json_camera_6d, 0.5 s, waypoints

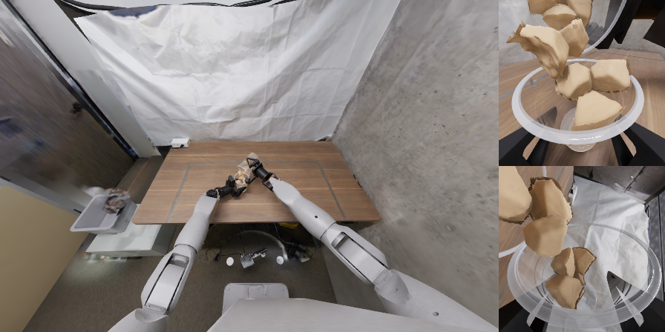R 2 -23 864, -63 -57 52, -25 -49 -84, 76. L -51 118 921, 80 -28 53, 57 62 -54, 76. Base. Camera 831, 1 -66 -75
{"right": {"position": [0.002, -0.023, 0.864], "rotation": [-0.735, 0.658, -0.164, -0.251, -0.488, -0.836], "gripper": 0.076}, "left": {"position": [-0.051, 0.118, 0.921], "rotation": [0.177, -0.735, -0.655, 0.574, 0.617, -0.538], "gripper": 0.076}, "base": [0.000, 0.000, 0.000]}

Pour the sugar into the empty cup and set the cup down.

{"right": {"position": [-0.001, -0.028, 0.854], "rotation": [-0.722, 0.684, -0.106, -0.289, -0.437, -0.851], "gripper": 0.073}, "left": {"position": [-0.051, 0.118, 0.922], "rotation": [0.177, -0.734, -0.655, 0.573, 0.618, -0.538], "gripper": 0.074}, "base": [0.000, 0.000, 0.000]}
